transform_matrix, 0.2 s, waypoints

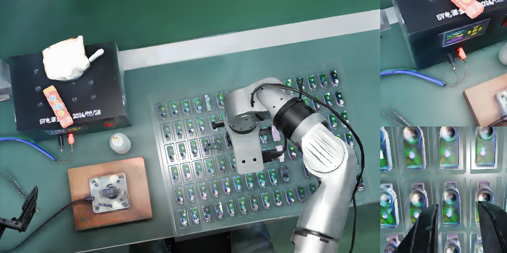R 257 -122 41, -22 -3 -98, 1 100 -3, 21. L 228 278 225, 73 -34 -59, -38 -92 5, 82. Camera 142 -1 1101, 15 -3 -99, -17 -99 0
right matrix: -0.976 0.012 -0.218 0.257 0.019 0.999 -0.028 -0.122 0.217 -0.032 -0.976 0.041; gripper: 0.021
left matrix: 0.562 -0.384 0.733 0.228 -0.192 -0.922 -0.336 0.278 0.805 0.048 -0.592 0.225; gripper: 0.082

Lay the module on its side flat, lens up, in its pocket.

right matrix: -0.999 -0.008 0.038 0.321 -0.008 1.000 -0.013 -0.089 -0.038 -0.013 -0.999 0.046; gripper: 0.020
